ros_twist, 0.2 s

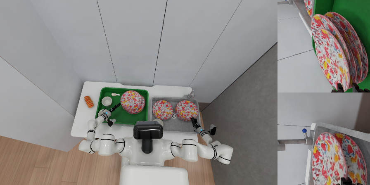R 321 -422 95, 82 26 -52, -49 -15 -86, 2. L 408 267 117, 76 -53 -38, -15 43 -89, 23. Camera -120 48 1435, 46 3 -89, 6 -100 0

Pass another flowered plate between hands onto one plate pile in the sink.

right_twist: {linear: {x: 0.004, y: -0.003, z: -0.001}, angular: {x: 0.00, y: 0.00, z: 0.00}}
right_gripper: {position: 0.000}
left_twist: {linear: {x: 0.070, y: 0.002, z: -0.064}, angular: {x: 0.02, y: 0.00, z: 0.02}}
left_gripper: {position: 0.024}
